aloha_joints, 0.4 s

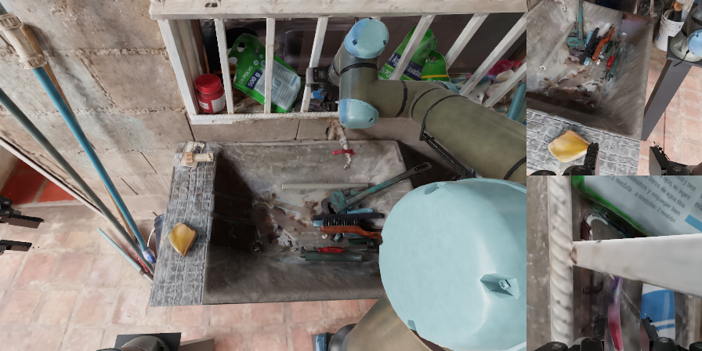R joints 86 -75 99 -143 -89 88, 693 -206 237, 48 0 -88, 88 0 48, 29. L joints 122 -110 107 -63 -129 296, 230 401 362, 4 -71 -71, -97 -20 15, 41. Camera 83 14 773, 52 -3 -85, -3 -100 1
[2.121, -1.918, 1.866, -1.091, -2.246, 5.163, 0.46, 1.506, -1.306, 1.721, -2.489, -1.547, 1.527, 0.33]

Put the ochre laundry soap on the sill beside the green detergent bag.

[2.121, -1.918, 1.866, -1.091, -2.246, 5.163, 0.46, 1.503, -1.468, 1.803, -2.461, -1.543, 1.525, 0.32]
